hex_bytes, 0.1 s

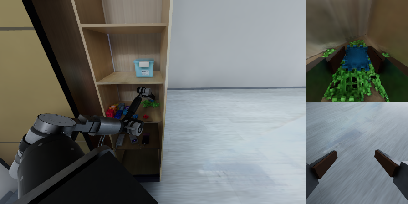R 779 794 118, 49 66 56, 75 0 -66, 74. L -18 530 1042, 36 64 68, 88 0 -47, 43. Base. Head 40 29. Camera 584, 0 48 88, 100 1 0

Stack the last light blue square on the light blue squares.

8008008008008008000007AA7D676C84A7F97B59B5800800800800800
